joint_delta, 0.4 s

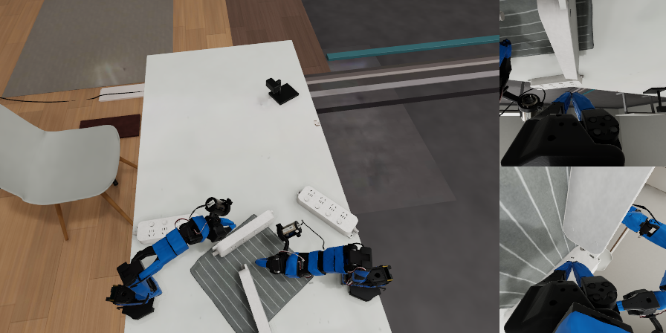R joints 16 3 49 -25 32, 63 -20 64, 20 87 -45, -39 49 78, 2. L joints -39 -1 -2 45 91, 166 50 142, 39 -63 -67, 87 50 3, 3. Camera -162 -8 940, 54 -2 -84, -7 -100 -3

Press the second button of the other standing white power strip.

R551572419493504499 L420672398466777499
